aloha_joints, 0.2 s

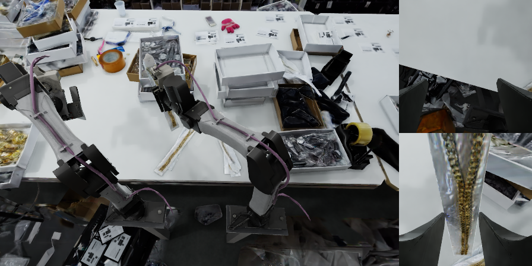R joints 48 100 82 -2 9 1, 375 146 247, 74 58 -33, 63 -78 3, 42. L joints 47 88 103 -76 14 24, 239 445 270, 49 17 -86, 34 -94 1, 87. Camera -153 -22 878, 51 3 -86, 5 -100 0
[0.818, 1.544, 1.790, -1.331, 0.246, 0.412, 1.00, 0.830, 1.738, 1.430, -0.039, 0.158, 0.024, 0.48]

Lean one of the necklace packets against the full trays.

[0.818, 1.544, 1.790, -1.331, 0.246, 0.412, 1.00, 0.888, 1.827, 1.438, 0.081, 0.450, 0.106, 0.32]
